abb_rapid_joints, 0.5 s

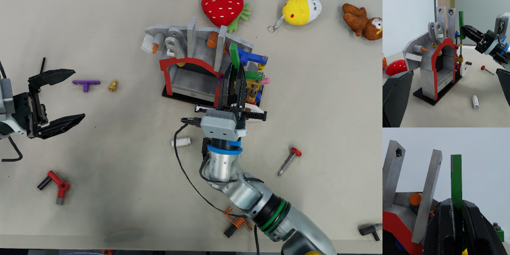R joints -36 -30 46 -9 6 0 -57, 359 -114 204, 86 -11 49, -26 -93 25, 10. L joints -25 63 -7 24 -65 -8 -73, 326 155 180, 33 -94 12, -94 -33 0, 81. Camera 80 -42 663, 36 0 -93, 0 -100 0
T_ROB_R: MoveAbsJ [-36.0,-30.4,46.1,-9.4,6.3,-0.2,-57.2], vmax, fine, tool0;
T_ROB_R: g_MoveTo 9.5;
T_ROB_L: MoveAbsJ [-24.7,62.9,-6.5,23.8,-65.2,-7.6,-73.5], vmax, fine, tool0;
T_ROB_L: g_MoveTo 81.5;

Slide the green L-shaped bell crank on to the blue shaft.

T_ROB_R: MoveAbsJ [-37.0,-29.9,45.4,-7.2,7.0,-1.0,-56.5], vmax, fine, tool0;
T_ROB_R: g_MoveTo 0.0;
T_ROB_L: g_MoveTo 82.0;
